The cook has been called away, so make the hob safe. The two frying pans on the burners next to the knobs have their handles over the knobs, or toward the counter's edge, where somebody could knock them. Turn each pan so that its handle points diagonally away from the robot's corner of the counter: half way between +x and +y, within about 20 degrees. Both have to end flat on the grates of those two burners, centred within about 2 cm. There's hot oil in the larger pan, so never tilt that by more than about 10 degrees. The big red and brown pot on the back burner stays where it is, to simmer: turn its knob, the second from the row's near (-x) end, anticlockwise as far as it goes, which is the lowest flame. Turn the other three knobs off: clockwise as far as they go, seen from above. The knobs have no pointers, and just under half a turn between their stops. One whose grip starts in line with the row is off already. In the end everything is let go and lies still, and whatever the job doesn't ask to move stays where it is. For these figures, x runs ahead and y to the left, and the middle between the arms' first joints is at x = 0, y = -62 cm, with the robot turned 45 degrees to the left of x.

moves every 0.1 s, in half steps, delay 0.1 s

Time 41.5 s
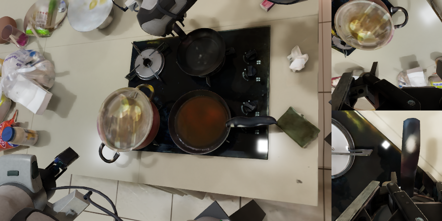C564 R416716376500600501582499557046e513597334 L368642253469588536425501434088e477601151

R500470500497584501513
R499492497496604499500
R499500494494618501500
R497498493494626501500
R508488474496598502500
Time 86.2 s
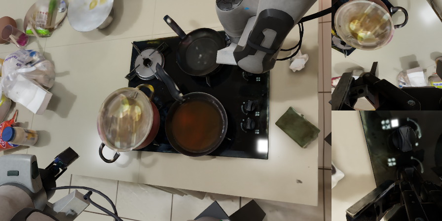C564 R477733347500600500403500525015e539578314 L368642253469588536425501434088e477601151

R504496505
R504494505500504500514
R502492504500502500508
R502474504500502500508
R502456501
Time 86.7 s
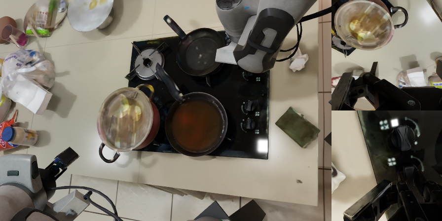C564 R478732348501600500405501530024e542577313 L368642253469588536425501434088e477601151

R498426499499492502506
R497402498501488503507
R508384520501474503506
R520374545502460504500
R532380573501446503500
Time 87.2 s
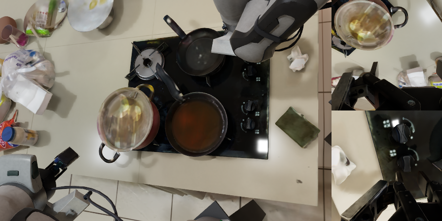C564 R480715349501600499403501526030e556574308 L368642253469588536425501434088e477601151

R538388592502438501500
R530414586502442501500
R519434574502448501500
R503466548503462499500
R491488528504472498500
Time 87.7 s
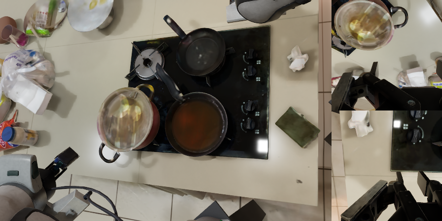C564 R488698362499600498400499501030e573574303 L368642253469588536425501434088e477601151

R483500517504480498500
R482504512504482498500
R482504512504484498500
R482504512504484498500
R482504512503486499500
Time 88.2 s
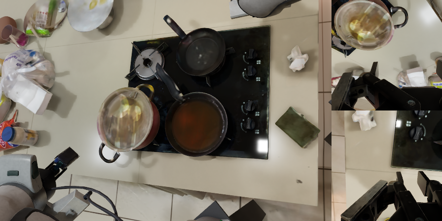C564 R488697363500600499400500496030e573574302 L368642253469588536425501434088e477601151

R484506513501490498500
R489508512
R493510510
R495508507
R496504502
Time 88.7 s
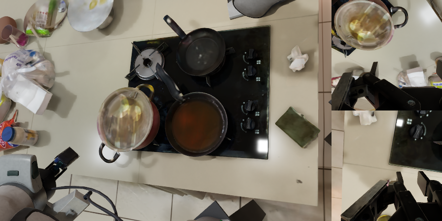C564 R487698364501600500400501491030e571574303 L368642253469588536425501434088e477601151

hold
R498496496
R499496494
R499496494
R500496493
R500496493
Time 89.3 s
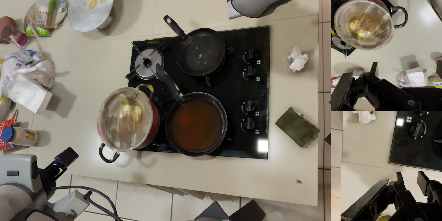C564 R486698365501600500400501491030e569574304 L368642253469588536425501434088e477601151

R502496494
R501496496
R501496496
R502496497
R503498495
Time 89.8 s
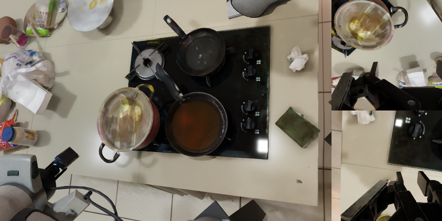C564 R486698365500600500400500492030e570574304 L368642253469588536425501434088e477601151

R503500495
R503502495
R505502496
R504502498
hold
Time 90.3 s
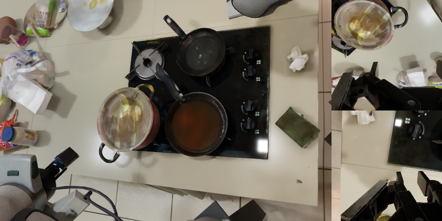C564 R486698364500600500400500492030e570574303 L368642253469588536425501434088e477601151

hold
hold
hold
hold
hold
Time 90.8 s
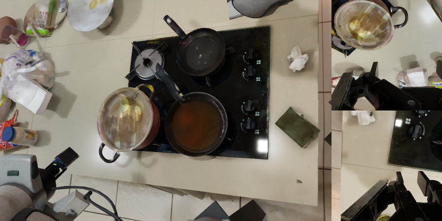C564 R486698364500600500400500492030e570574303 L368642253469588536425501434088e477601151

hold
hold
hold
hold
hold
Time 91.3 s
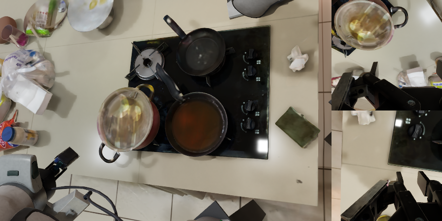C564 R486698364500600500400500492030e570574303 L368642253469588536425501434088e477601151

hold
hold
hold
hold
hold
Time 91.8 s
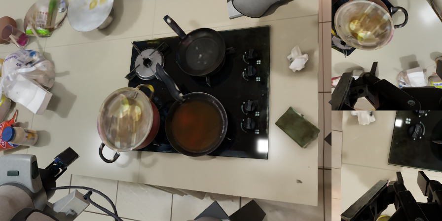C564 R486698364500600500400500492030e570574303 L368642253469588536425501434088e477601151

done
